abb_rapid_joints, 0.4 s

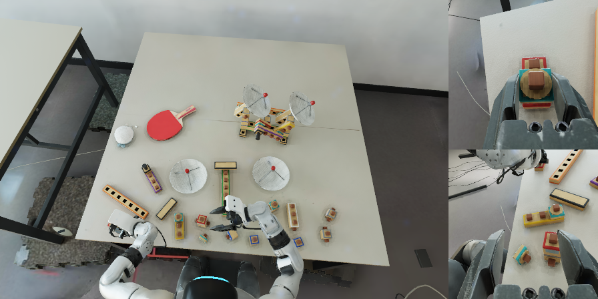R joints -48 -32 29 3 36 37 67, 264 28 155, -15 93 -34, 98 9 -20, 51. L joints -25 64 -52 4 -97 -30 86, 252 396 44, 18 85 -49, 97 -23 -3, 31. Camera 65 -12 1050, 47 2 -88, 6 -100 1
T_ROB_R: MoveAbsJ [-48.3,-32.4,28.8,3.5,35.8,37.0,67.2], vmax, fine, tool0;
T_ROB_R: g_MoveTo 51.1;
T_ROB_L: MoveAbsJ [-24.7,63.7,-51.7,4.3,-96.9,-30.2,85.8], vmax, fine, tool0;
T_ROB_L: g_MoveTo 30.8;

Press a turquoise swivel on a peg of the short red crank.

T_ROB_R: g_MoveTo 51.9;
T_ROB_L: MoveAbsJ [-24.7,63.0,-51.9,5.1,-96.5,-30.5,85.6], vmax, fine, tool0;
T_ROB_L: g_MoveTo 0.0;
